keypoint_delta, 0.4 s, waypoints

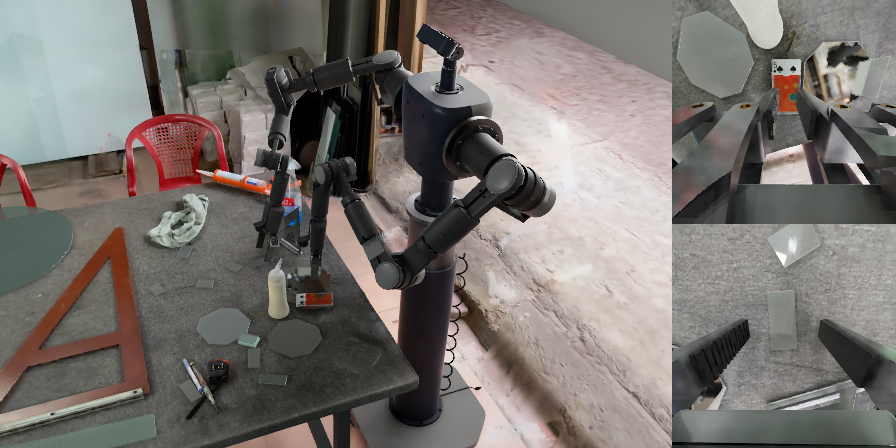R -242 1275 1685, -25 96 -12, -42 0 91, 74. L -64 1177 1470, -8 100 0, -2 0 100, 20. Camera 1302, 0 56 83, 100 0 0

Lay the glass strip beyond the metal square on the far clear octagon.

R499501501494501512504500491 L500500500500500505500500496
